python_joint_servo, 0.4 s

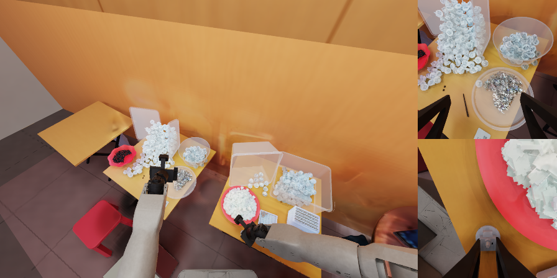R joints -26 -42 89 83 -57 -31 -16, 331 -143 19, 18 18 -97, 70 -71 0, 19. L joints -6 7 1 -97 -1 40 1, 591 287 269, 77 7 -63, -1 -99 -13, 89. Torso joints -240. Base. Camera 158 59 1015, 66 0 -76, 0 -100 0
right.servo_j([-0.448, -0.731, 1.554, 1.456, -0.997, -0.541, -0.279])
right.gripper.move(0.019)
left.servo_j([-0.110, 0.131, 0.014, -1.686, -0.012, 0.694, 0.016])
left.gripper.move(0.089)
torso.move(-0.240)
base.move(0.000, 0.000, 0.000)

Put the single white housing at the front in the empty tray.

right.servo_j([-0.454, -0.775, 1.542, 1.566, -1.022, -0.592, -0.321])
right.gripper.move(0.014)
